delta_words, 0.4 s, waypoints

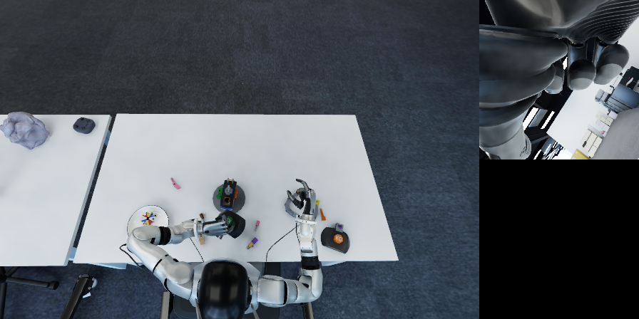R 218 847 341, -80 -19 57, 57 -54 62, 46, tips -38 66 132, -36 125 131, -32 75 77, -47 78 73, -57 81 60. L -30 975 248, 50 66 56, 87 -33 -38, 36, tips 12 72 133, 10 122 131, 14 81 76, 29 84 75, 42 84 66. Camera 1121, 2 88 48, 100 -2 0

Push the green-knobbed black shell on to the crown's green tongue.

R right 0 open 4t500501500 L left 43 up 37 away 48 tipnear 13 ccw 31 tipright 11 close 36t500500500i500500500
